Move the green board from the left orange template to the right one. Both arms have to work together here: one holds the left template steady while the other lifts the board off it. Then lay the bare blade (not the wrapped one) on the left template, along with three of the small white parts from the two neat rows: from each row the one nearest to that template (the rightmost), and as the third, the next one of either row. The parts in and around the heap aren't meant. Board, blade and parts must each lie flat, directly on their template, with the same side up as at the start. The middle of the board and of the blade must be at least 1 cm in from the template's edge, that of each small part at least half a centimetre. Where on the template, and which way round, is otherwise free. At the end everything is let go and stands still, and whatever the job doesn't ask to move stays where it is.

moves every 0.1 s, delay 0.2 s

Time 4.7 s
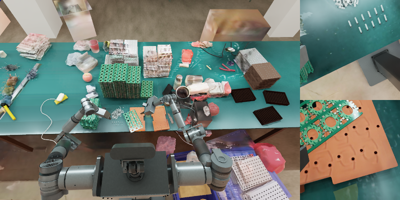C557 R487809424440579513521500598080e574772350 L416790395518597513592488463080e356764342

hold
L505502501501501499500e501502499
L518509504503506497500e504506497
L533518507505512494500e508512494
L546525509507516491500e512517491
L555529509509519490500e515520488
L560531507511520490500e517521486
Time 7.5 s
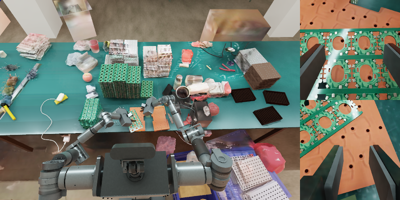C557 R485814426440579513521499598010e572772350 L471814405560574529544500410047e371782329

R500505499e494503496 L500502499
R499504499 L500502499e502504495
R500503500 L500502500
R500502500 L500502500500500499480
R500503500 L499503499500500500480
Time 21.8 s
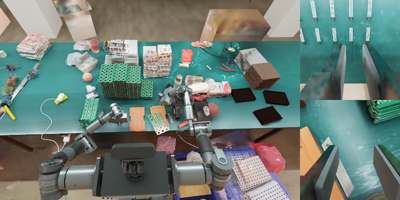C557 R521810450448583520532497595028e580763358 L440822393499600500600501504014e385772344

R475514489498495500500e483494501
R489504495e493498500
R497501498
hold
hold
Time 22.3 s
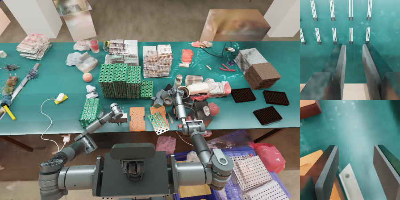C557 R509818446448585513523500597028e569759359 L440822393499600500600501504014e385772344

hold
R500502500500500500490
R500504500500500500490
R500505500
R500504499
R500503499
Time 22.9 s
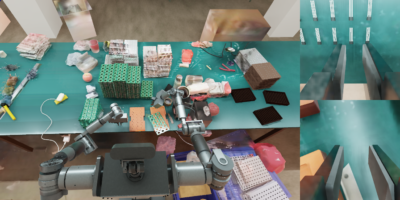C557 R509819446448584513523499597020e569759359 L440822393499600500600501504014e385772344

R500504499
R500503500
R500503500
R499503500
R500502499
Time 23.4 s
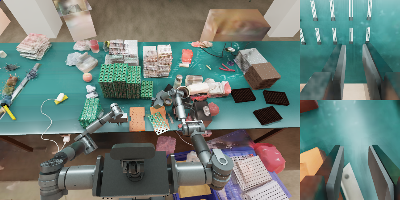C557 R509821446448585513523499597020e569759358 L440822393499600500600501504014e385772344

R500502499
R500503500e496498501
R500503500
R498502499
R499503499
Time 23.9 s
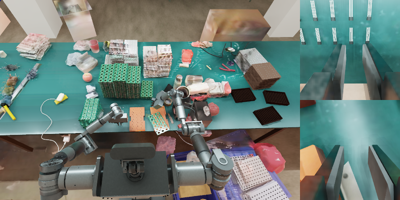C557 R509822446448585513523499597020e568760358 L440822393499600500600501504014e385772344

R499503499
hold
hold
hold
hold
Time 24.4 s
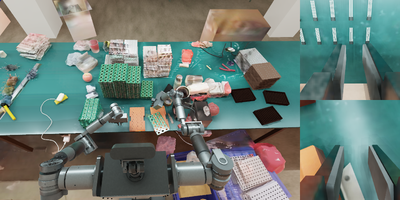C557 R509823445448585513523499597020e568760358 L440822393499600500600501504014e385772344

hold
R500503500
R499505499
R499504499
R500504499
R500504499
R500503500
R504502500
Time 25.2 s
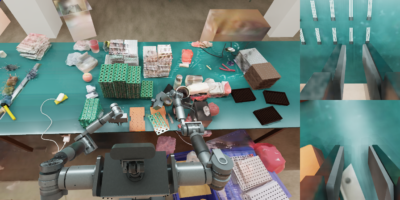C557 R508825445448585513523499597020e568760358 L440822393499600500600501504014e385772344

R506501501
R504500503
R503500505
R503500507
R503499507
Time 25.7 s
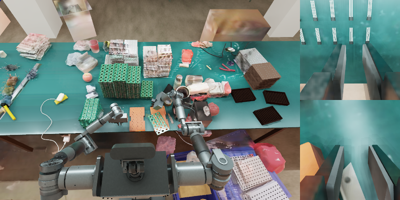C557 R509826445447584512523500597019e568759358 L440822393499600500600501504014e385772344

R503499507
R503499507
R503499507
R503499507
R501493504500499499500e499489506
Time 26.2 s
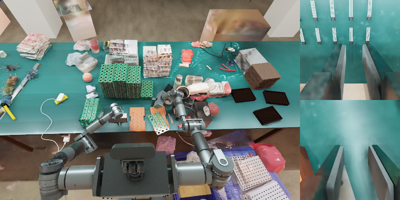C557 R510826449448584513523500597020e569754362 L440822393499600500600501504014e385772344

R500487501e497494502
R503487498500497501504
R507491495500494501500
R510493495500494500500
R508495498500497500505
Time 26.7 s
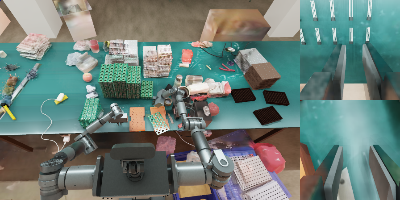C557 R512822449448585509517500598023e569751364 L440822393499600500600501504014e385772344

R505497500500499500505
R503498499500498500500
R503498499
R503498499500499500500
R503499499
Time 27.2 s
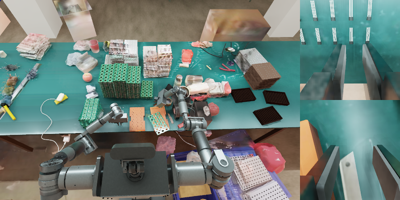C557 R515821447448585507513500599027e571751364 L440822393499600500600501504014e385772344

R503498499500499500500
R502498499
R502498500500499500500
R502499499500498500500
R503499499
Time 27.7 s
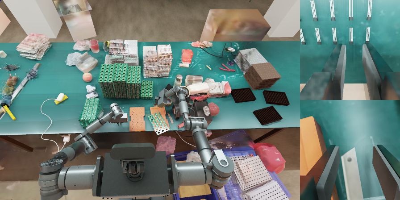C557 R516820447447585506511500599027e571751364 L440822393499600500600501504014e385772344

R503498500
R502498499500499500500
R502499499500498500500
R502499500
R501498500
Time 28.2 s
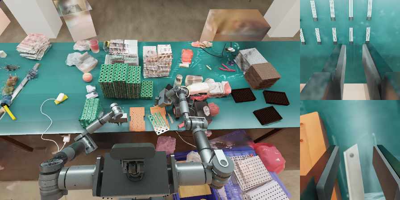C557 R517820446447585504508500600027e572750365 L440822393499600500600501504014e385772344

hold
hold
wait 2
R500505500e500501500
R499514500e500500500
R499516499e500500500
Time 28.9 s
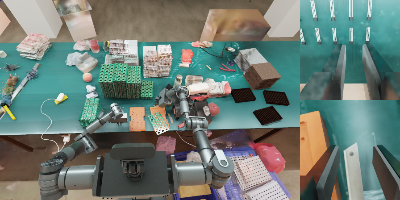C557 R517820446447585504508500600027e572750365 L440822393499600500600501504014e385772344

R500508499e500501499
R501502500
hold
hold
hold
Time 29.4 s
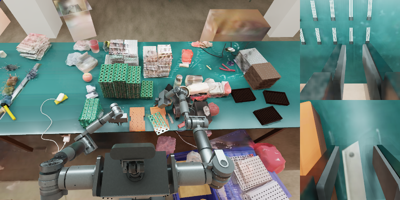C557 R517824446447585504508500600027e573749365 L440822393499600500600501504014e385772344

R501502500
R501505500
R500505500
R500504499e499503498
R500503499e499503498
R501504499
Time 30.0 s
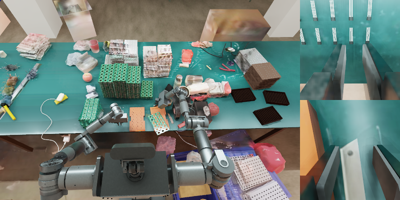C557 R517825446447584504508500600027e573749366 L440822393499600500600501504014e385772344

R500502500500500500482
R500501500500500500482
R500500500500500500494
hold
hold
